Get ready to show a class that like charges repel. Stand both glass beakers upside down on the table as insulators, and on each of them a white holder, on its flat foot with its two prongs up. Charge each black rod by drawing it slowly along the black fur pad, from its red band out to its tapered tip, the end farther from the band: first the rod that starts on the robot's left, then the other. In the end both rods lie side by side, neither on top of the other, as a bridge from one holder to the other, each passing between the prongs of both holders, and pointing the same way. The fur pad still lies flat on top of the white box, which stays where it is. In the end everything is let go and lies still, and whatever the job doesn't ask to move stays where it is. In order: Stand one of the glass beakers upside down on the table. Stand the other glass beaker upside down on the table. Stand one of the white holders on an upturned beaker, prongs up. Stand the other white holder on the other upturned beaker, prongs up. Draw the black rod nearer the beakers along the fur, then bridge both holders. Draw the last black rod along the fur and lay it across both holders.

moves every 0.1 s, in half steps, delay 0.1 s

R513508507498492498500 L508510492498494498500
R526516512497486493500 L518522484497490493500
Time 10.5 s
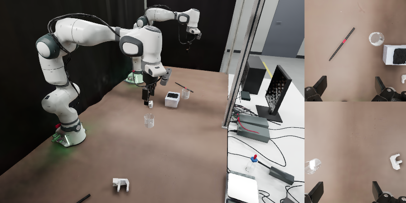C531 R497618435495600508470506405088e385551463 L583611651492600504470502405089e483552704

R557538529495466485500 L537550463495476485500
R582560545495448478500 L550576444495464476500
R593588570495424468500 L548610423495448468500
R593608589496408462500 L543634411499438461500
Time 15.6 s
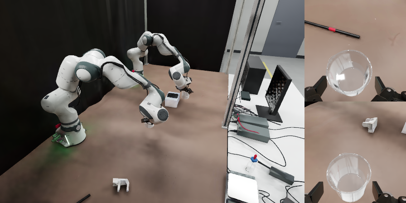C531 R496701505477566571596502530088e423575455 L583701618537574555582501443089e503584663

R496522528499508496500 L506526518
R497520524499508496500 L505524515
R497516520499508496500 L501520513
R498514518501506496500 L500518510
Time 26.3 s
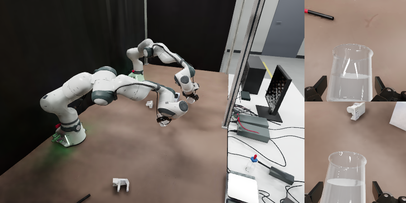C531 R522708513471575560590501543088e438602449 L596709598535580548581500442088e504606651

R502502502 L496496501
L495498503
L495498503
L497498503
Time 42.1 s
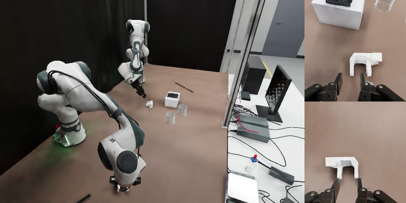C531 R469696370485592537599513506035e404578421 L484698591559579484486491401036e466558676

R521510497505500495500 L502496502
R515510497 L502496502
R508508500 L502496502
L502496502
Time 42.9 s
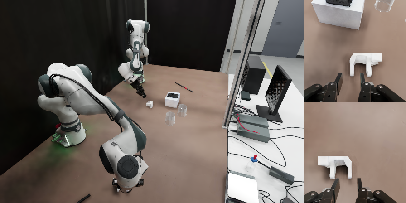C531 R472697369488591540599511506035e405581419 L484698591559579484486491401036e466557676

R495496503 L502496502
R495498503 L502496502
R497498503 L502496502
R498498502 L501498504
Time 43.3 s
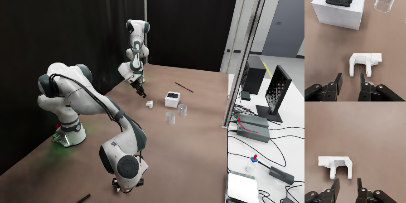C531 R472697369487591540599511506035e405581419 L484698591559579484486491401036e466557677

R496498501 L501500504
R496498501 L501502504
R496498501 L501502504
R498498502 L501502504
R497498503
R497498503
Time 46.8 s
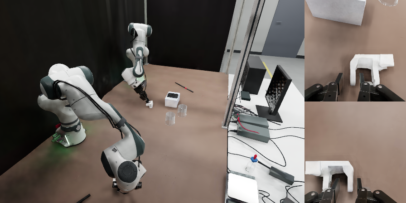C531 R469712375487591539599512506026e407583419 L491711590559579484486490401025e471564668

R509500496500500498482 L500502498500500500483
R507498495500500498489 L499494504500500500489
R505498497500500498489 L499494506500500500489
R500498498500500500489 L499494506500500500489
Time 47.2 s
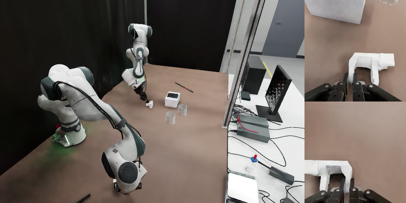C531 R470712374487591539599511506010e407583418 L491712589559579484487490401011e472565666

L499494506
L499494506
L499494506
L499494506
L499494506
L499494506
L499494506
L499494506
L499494506
L499494506
L499494506
L499494506
L499494504
L500494502
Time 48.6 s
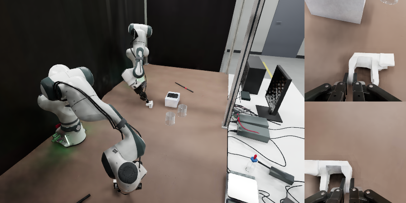C531 R470712374488591539599511506010e407584418 L491712589559579484486490401011e472565667

L500494500
L500496500
hold
hold
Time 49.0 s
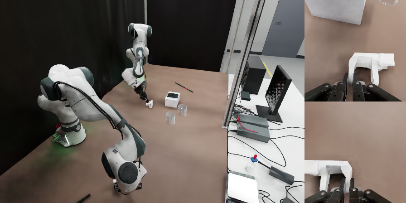C531 R470712374488591539599511506010e407583418 L491711590559579483486490401011e472564668

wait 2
R500484500 L500486500
R500470500 L500470500
R500440518494512499490 L510436490503496507490
R499412539488526499490 L521406482505494515490
R495406585475552500490 L544404461507488532490
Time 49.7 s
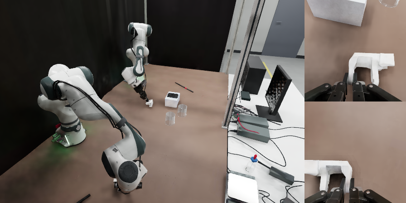C531 R471710374488591539599511504010e406581420 L491707589557581486489490401011e472562670

R489412627465574502490 L565412441506484545490
R484432658457588507490 L582428428502480554490
R478448676457594511490 L588444422501478560490
R482458668458594513490 L586452421498476561490
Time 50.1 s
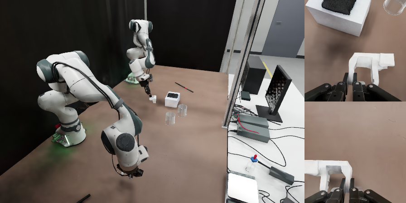C531 R474698392497597524591513461010e400566435 L501691583535594494505492400011e475557679

R485464646462590516490 L582454420496476563490
R491468619465584521490 L580454420493476566490
R493476574474560515490 L552476434497484549490
R503476566474560515490 L554474432495484550490
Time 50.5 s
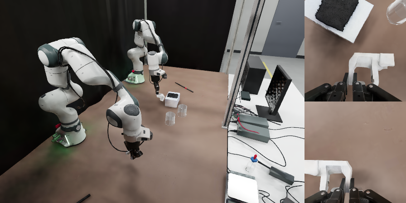C531 R475694414493599510565512425010e395557450 L515680576507600493522492403011e483559682

R512476574475570521490 L558468427491480557490
R518472599474584531490 L572452420486476569490
R532464622479594538490 L600442414479472575490
R546458632482600543490 L613440411474468578490
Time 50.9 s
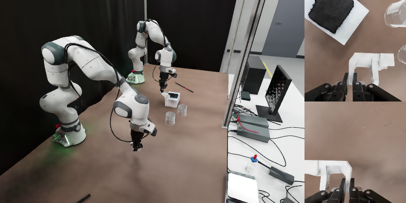C531 R476692426483598505535511407010e396556455 L523673570484598488535494407011e492563681

R558462630487602546490 L617452412468466579490
R567474630495606548490 L615464411464466578490
R574486632508608547490 L607490418461470571490
R580492633514608546490 L601508427461472565490
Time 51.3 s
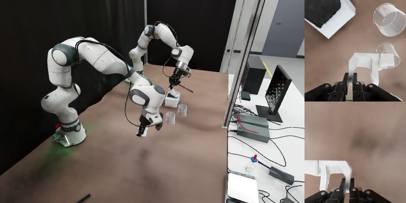C531 R481684448464592513480506402010e403559458 L540662561456583467555497417011e508573681

R582490634523608544490 L586534440465478556490
R584486636526608541490 L575548451467482546490
R582482634531604536490 L563556459471484538490
R577476628534602532490 L553558465474486533490
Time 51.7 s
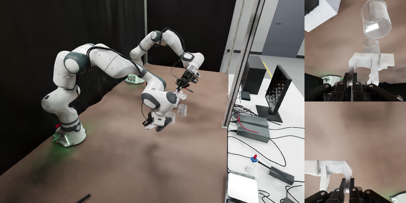C531 R492682473463578551424506435010e414567456 L554665555442562446568500427011e521588682

R573474621535598526490 L540558470478490524490
R571474613536596521490 L529560474484494517490
R568480606534594514490 L517552477487496511490
R559482600534592512490 L511546478490498508490
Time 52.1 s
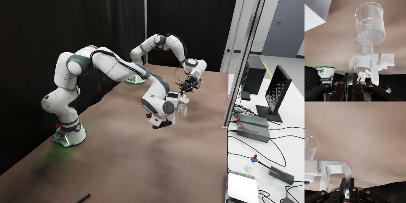C531 R505677493486560579402505479010e416569456 L559672554440553440571501430011e526597682

R553480592531590507490 L509538479492500506490
R550476585530588505490 L508534481493500505490
R549476575526582502490 L506534483493500503490
R549478565523578497490 L504536484495500503490
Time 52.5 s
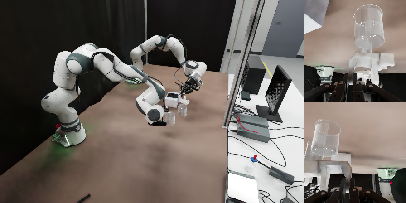C531 R518674510523541588403502525010e414567458 L559674554439552439571501430011e527599682

R545486553518570494490 L504540484495500503490
R543494545514566493490 L504542484
R537504537510556494490 L506544483
R532510532507550495490 L506544483
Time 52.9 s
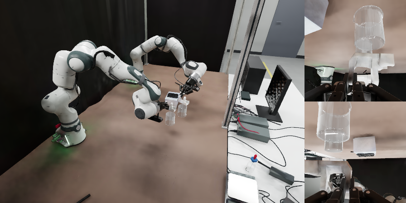C531 R527670519552529581416500554010e412565461 L559675554439551439571501430011e528600681

R521526517503536497490 L506542483
R511544507500526500490 L506540483
R503552495498516502490 L506536483
R500554490495510503490 L506534483
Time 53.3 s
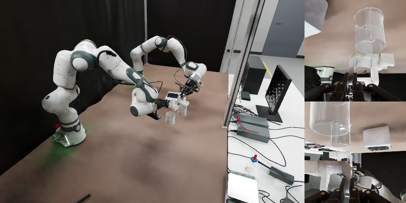C531 R531671524566522571427499568010e414566464 L559677554439551439571501430011e528601681

R498548489495506503490 L506532483
R500538490495506503490 L506532483
R502532490496506501490 L506530485
R504530491496506501490 L505522487
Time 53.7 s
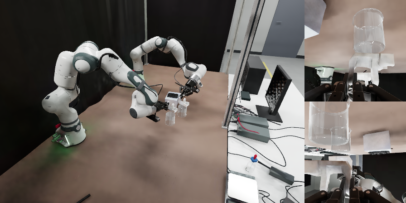C531 R530675524566523571427499568010e416567464 L559679553439550439571501430011e528603681

R504532491496506501490 L506512493
R504532491496504501490 L504502499
R506534491496504499490 L503496503
R506532491496504499490 L501492506
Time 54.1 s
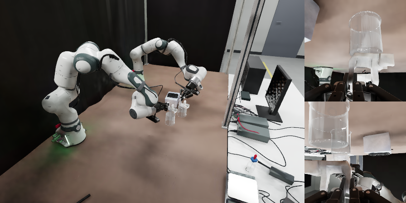C531 R530677524566524571427499569010e416568464 L560682551439549438571500430011e529606679

R506532491496504499490 L497494505
R505528489496506501490 L494496507
R505524489496506501490 L494496507
R504520491496506501490 L494496507
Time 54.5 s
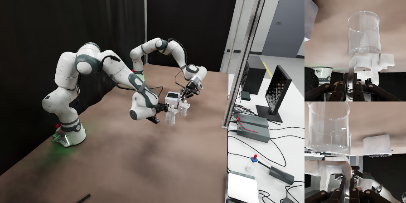C531 R530679524567523571427499569010e418569463 L560682551439549437572500430011e529606679

R504520491496504499490 L494498507
R504520491496504499490 L494498507
R504518493 L495498505
R502514498 L495500505
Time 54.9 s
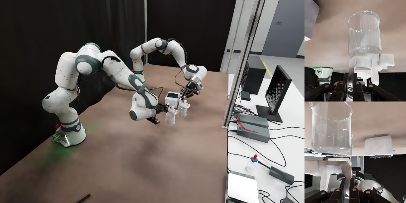C531 R531680522568524570428500570010e418569463 L560681551439549438571500430011e529606679

R502506502 L495502505
L495502503
hold
hold
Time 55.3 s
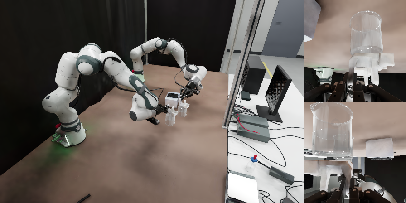C531 R531681523568524569429500570010e419570464 L559681551439550439571500429011e529605679

hold
hold
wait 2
R498500500500500502523 L502500500500498500524
R498500500500500502524 L502500500500498500524
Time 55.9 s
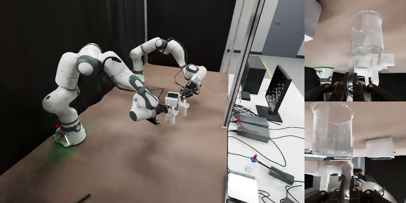C531 R531681523568524569429500570010e419570464 L559681552439550439571500429011e529605679

R498500500500500502523 L502500500500498500524
R498500500498500502514 L502500500500500500511
hold
hold
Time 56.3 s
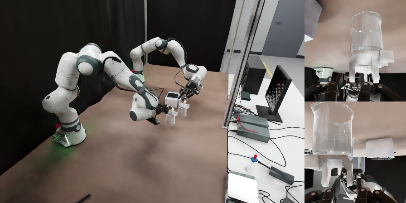C531 R531681523568524569429500570034e419570464 L560681552439550438571500430034e529605679

hold
R498496502
R498496502
R498496502
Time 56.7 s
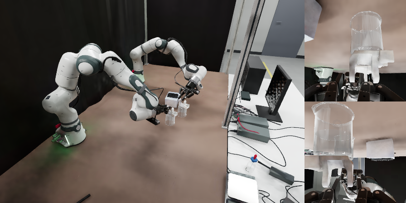C531 R531682523568525569429500570034e419570464 L560681552439550438571500430034e529605679

R498496502
R498496500
R498496500
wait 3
R496502501
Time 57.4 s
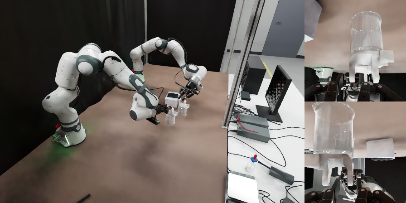C531 R531681523568525569429501570034e418569464 L560681552439550438571500430034e529605679

R496502499
R491494494 L503492503
R486488489 L508484508
R479478483 L515474514
R473470475 L520462521
R465458457 L528448529502498500500
R458452443500500502500 L535438535502496498500
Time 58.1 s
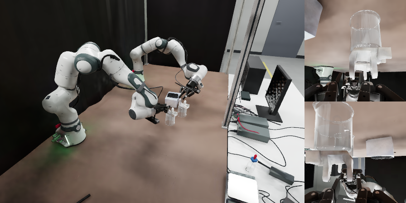C531 R530678521568525568429500571034e415567464 L562678553439549438571500430034e529603681

R450462415494498507500 L560452553510484492500
R446474393489498512500 L583472568518474486500
R444490368484498515528 L599502595529460480528
R444502358481500518528 L605526616538448476528
